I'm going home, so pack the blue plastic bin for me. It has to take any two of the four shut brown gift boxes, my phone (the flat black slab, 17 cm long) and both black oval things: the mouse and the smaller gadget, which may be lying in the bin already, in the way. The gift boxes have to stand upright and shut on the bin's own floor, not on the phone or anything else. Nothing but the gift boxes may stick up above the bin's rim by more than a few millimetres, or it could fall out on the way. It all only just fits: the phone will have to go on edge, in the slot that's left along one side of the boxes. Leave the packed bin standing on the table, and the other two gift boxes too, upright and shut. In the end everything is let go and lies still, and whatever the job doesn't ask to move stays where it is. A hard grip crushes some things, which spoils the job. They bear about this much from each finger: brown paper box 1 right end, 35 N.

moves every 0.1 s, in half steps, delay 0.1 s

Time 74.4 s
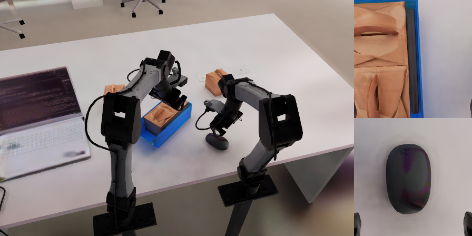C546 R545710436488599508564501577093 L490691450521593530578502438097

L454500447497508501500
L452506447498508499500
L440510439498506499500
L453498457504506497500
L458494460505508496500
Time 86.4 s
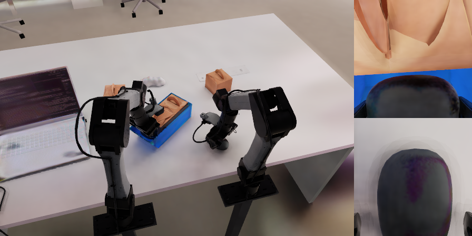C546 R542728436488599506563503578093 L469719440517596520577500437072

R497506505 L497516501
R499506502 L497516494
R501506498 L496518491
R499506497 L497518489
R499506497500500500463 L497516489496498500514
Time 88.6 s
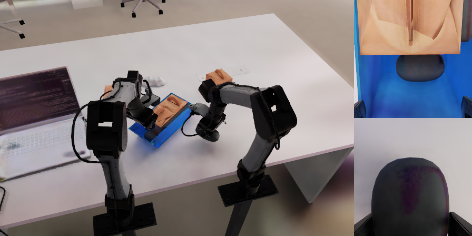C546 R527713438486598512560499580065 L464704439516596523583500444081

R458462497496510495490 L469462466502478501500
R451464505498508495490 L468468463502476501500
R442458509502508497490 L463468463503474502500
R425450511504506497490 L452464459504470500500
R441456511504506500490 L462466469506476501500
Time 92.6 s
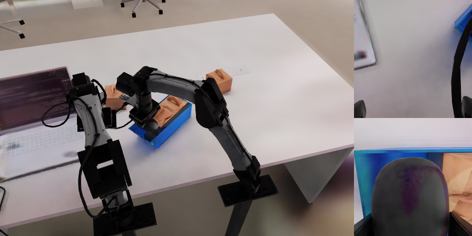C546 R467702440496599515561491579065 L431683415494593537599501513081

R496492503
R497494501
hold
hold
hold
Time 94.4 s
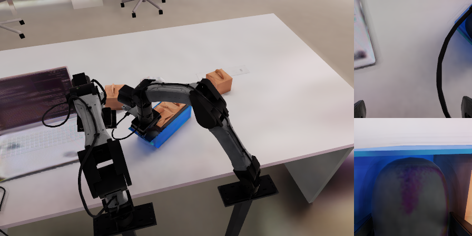C546 R468715439498599516561489578065 L431683415494593536599501513081

R497488496501500507490
R497488496501500507490
R497488496501500507490
R497488496501500507514
R497490496500500504507
R500492496
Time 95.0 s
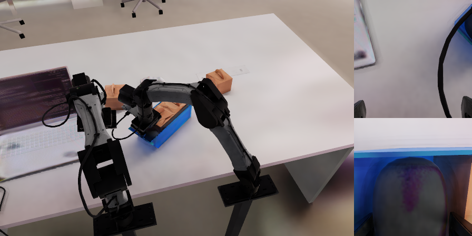C546 R467713440494598517562490578072 L431683415494593536599501513081

R505508496
R507512495496500495500
R506512497
R507500495
R508488493
R510464490
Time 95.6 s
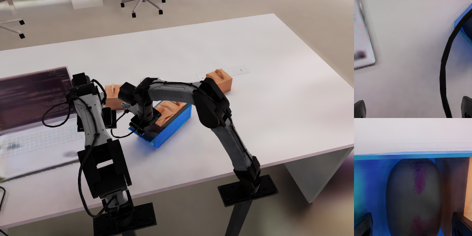C546 R467712439494598517562491578072 L431683415495593536599501513081

R507440488
R512408491
R522388489
R542376491
R555368492
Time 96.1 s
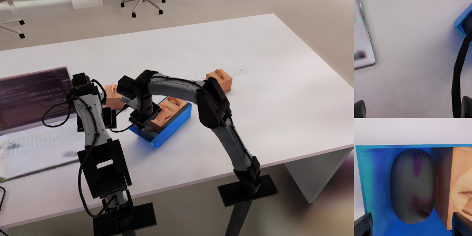C546 R468699437494599516562491578072 L431683415495593536599501513081

R560386495
R563408494
R552446497
R535470499
R518480501
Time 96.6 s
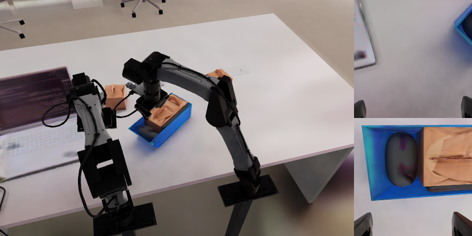C546 R477685436495599515562491578072 L431683415495593536599501513081

R509482505
R506482506
R503482506
R503484504
R503488504
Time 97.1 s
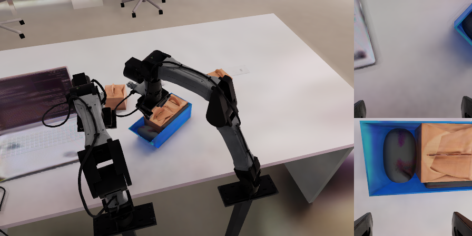C546 R477684436495599515561491578072 L431683415495593536599501513081

R503492502
R502494501
R502496501
hold
hold
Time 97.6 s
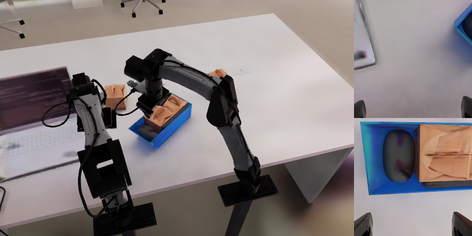C546 R477683436494599516561491579072 L431683415495593536599501513081

hold
hold
hold
hold
hold
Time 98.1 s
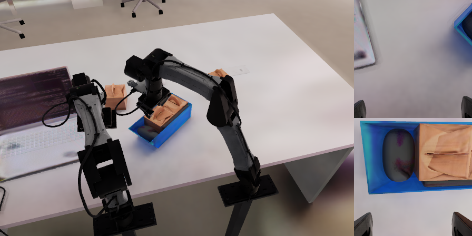C546 R477683436495599516561491579072 L431683415495593536599501513081

hold
hold
hold
hold
hold
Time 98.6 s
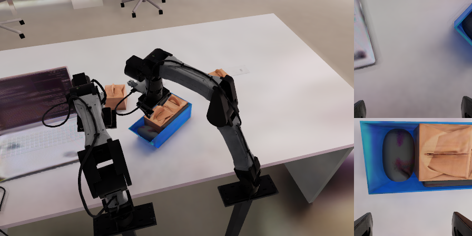C546 R477683436495599516561491578072 L431683415495593536599501513081

hold
hold
hold
hold
hold
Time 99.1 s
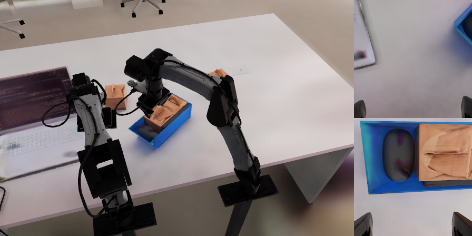C546 R477683436495599516561491578072 L431683415495593536599501513081

done
